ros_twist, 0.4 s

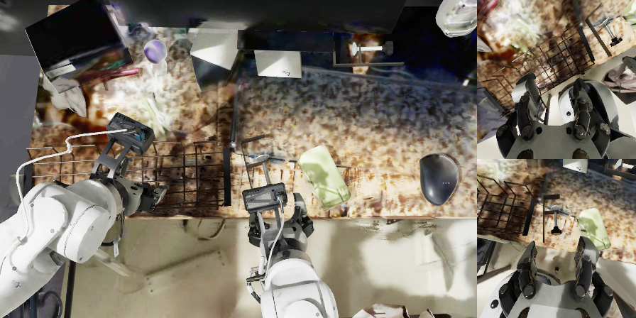R 419 -62 70, 79 15 -60, 26 -96 11, 76. L 433 169 126, 48 -24 -84, -38 -93 4, 66. Camera 187 -12 1055, 30 2 -95, 7 -100 0

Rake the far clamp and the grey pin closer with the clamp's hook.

right_twist: {linear: {x: 0.004, y: 0.014, z: -0.013}, angular: {x: -0.01, y: 0.02, z: 0.02}}
right_gripper: {position: 0.076}
left_twist: {linear: {x: -0.018, y: 0.044, z: 0.013}, angular: {x: 0.02, y: -0.06, z: -0.13}}
left_gripper: {position: 0.066}
